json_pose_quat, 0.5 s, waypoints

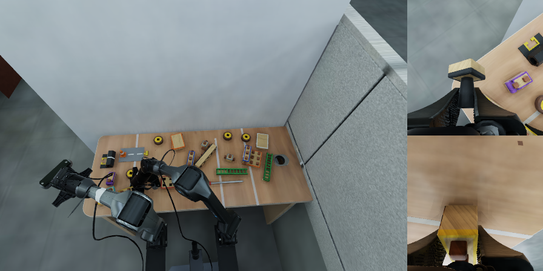R 198 283 19, -17 50 -85, -95 -32 0, 31. L 148 456 194, 21 33 -92, 83 -55 -1, 17. Camera -173 -37 1026, 56 -3 -83, -4 -100 0
{"right": {"position": [0.198, 0.283, 0.019], "rotation": [0.160, -0.782, 0.559, 0.223], "gripper": 0.031}, "left": {"position": [0.148, 0.456, 0.194], "rotation": [0.100, -0.863, -0.464, -0.175], "gripper": 0.017}}

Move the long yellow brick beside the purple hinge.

{"right": {"position": [0.198, 0.283, 0.018], "rotation": [0.160, -0.782, 0.560, 0.223], "gripper": 0.053}, "left": {"position": [0.149, 0.456, 0.194], "rotation": [0.097, -0.863, -0.464, -0.177], "gripper": 0.000}}
